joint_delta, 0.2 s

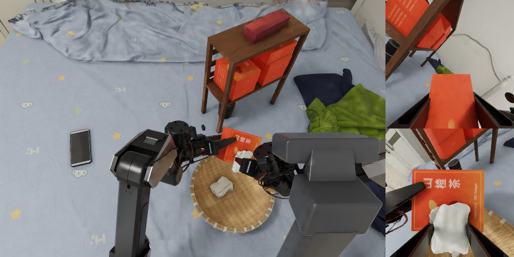R joints 61 107 -59 -16 -35 48, 311 6 187, 64 32 -70, -2 -90 -44, 42. L joints -22 112 -40 -71 -45 -26, 381 51 208, 34 -93 -13, -63 -33 71, 49. Camera 0 194 876, 53 -4 -85, -4 -100 2

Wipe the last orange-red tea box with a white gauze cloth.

R489507486510506496458 L501500499498499501457
